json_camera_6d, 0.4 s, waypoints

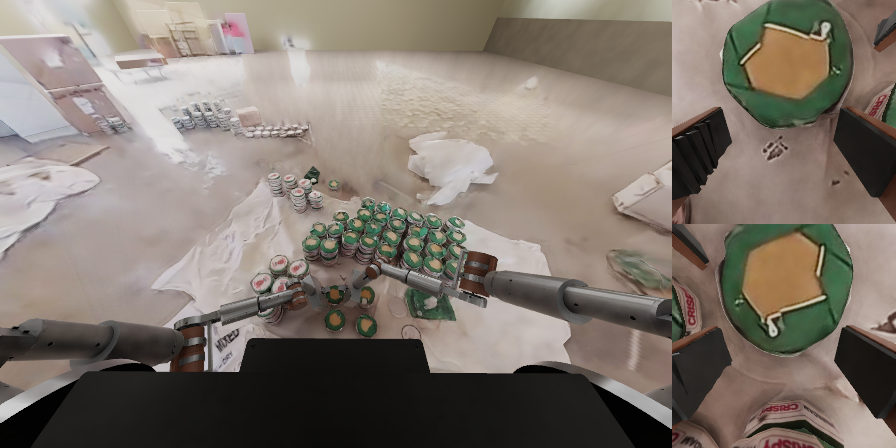R 41 347 921, -35 58 73, 18 -73 66, 72. L -52 355 920, 38 47 80, 42 68 -60, 72. Base. Camera 964, 1 -67 -75
{"right": {"position": [0.041, 0.347, 0.921], "rotation": [-0.921, -0.361, -0.147, 0.179, -0.727, 0.663], "gripper": 0.072}, "left": {"position": [-0.052, 0.355, 0.920], "rotation": [0.826, -0.561, -0.059, 0.419, 0.680, -0.601], "gripper": 0.072}, "base": [0.000, 0.000, 0.000]}

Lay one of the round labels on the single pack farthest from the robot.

{"right": {"position": [0.047, 0.295, 0.860], "rotation": [-0.926, -0.351, -0.136, 0.182, -0.734, 0.654], "gripper": 0.072}, "left": {"position": [-0.058, 0.301, 0.849], "rotation": [0.828, -0.559, -0.045, 0.423, 0.675, -0.604], "gripper": 0.072}, "base": [0.000, 0.000, 0.000]}
